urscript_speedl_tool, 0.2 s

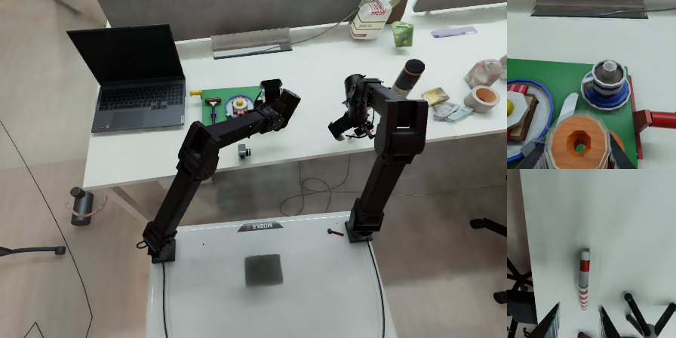R 371 836 595, 32 94 8, -36 4 93, 31. L 41 787 683, -14 52 85, 99 0 16, 42. Camera 886, -1 89 46, 100 2 0

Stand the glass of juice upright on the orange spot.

speedl(in_tool([0.000, 0.000, 0.000, 0.00, 0.00, 0.00]), a=5) # right
rq_move(166) # right
speedl(in_tool([-0.027, 0.037, 0.018, -0.08, -0.01, 0.05]), a=5) # left
rq_move(255) # left
